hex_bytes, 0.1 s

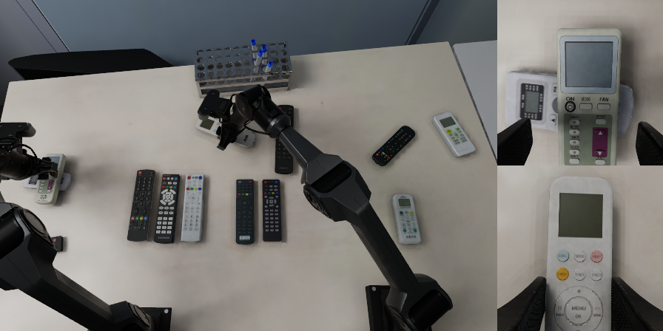R -95 860 482, -39 90 17, 39 -1 92, 47. L -559 813 340, 1 99 17, 100 -1 -2, 68. Camera 886, -3 92 40, 100 4 0

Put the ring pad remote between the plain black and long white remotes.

80F80B7B98037EC7FCB09800800800800800800508
